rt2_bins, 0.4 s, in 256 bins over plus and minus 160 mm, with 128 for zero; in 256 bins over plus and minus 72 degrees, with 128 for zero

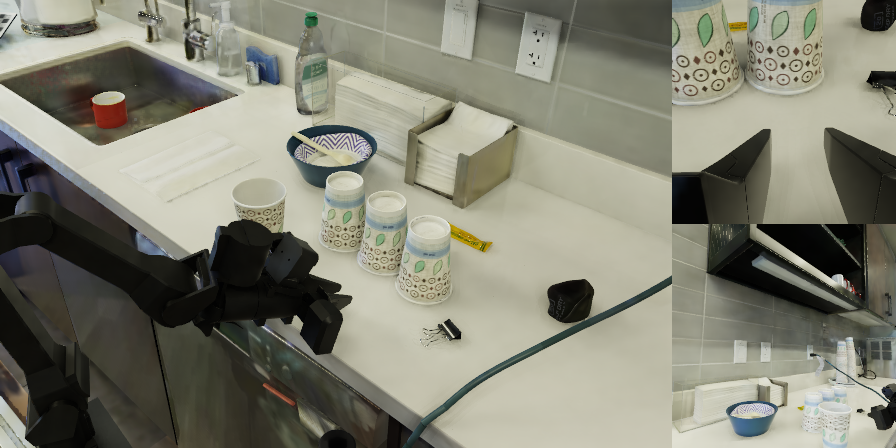R 377 -117 53, 92 -17 -35, -17 -98 2, 26. Camera -76 -648 659, 53 63 -57, 76 -64 0

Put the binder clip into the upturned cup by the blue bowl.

0 155 65 126 130 133 120 155
